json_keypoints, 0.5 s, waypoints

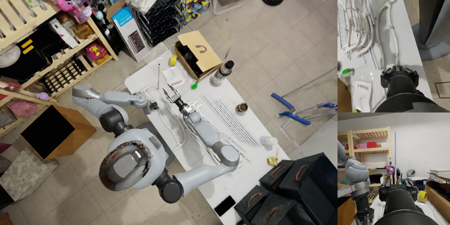R 356 249 261, -1 100 3, 100 1 -6, 42. L 230 209 16, 26 -25 -93, -91 26 -33, 14. Camera 166 -11 1401, 8 10 -99, 77 -64 0
{"right": {"points": [357.4, 129.5, 256.7, 325.1, 249.1, 262.5, 387.5, 249.8, 258.8]}, "left": {"points": [198.1, 239.9, 127.8, 214.1, 213.7, 10.6, 244.9, 205.0, 21.6]}}

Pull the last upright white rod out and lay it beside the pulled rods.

{"right": {"points": [355.4, 136.8, 255.4, 323.0, 256.2, 263.3, 385.1, 257.0, 259.9]}, "left": {"points": [194.6, 242.0, 123.7, 215.2, 214.8, 8.2, 233.5, 209.7, 14.4]}}
